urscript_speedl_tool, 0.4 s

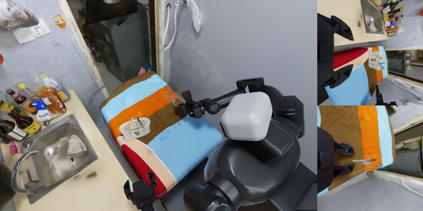R 139 996 649, -36 72 59, 87 3 49, 32. L -107 853 144, -31 60 74, 92 1 38, 92. Camera 1032, 0 83 55, 100 0 0

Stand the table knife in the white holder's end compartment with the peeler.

speedl(in_tool([-0.002, 0.003, 0.002, 0.00, 0.04, -0.04]), a=5) # right
rq_move(168) # right
speedl(in_tool([0.000, 0.000, 0.000, 0.00, 0.00, 0.00]), a=5) # left
rq_move(0) # left
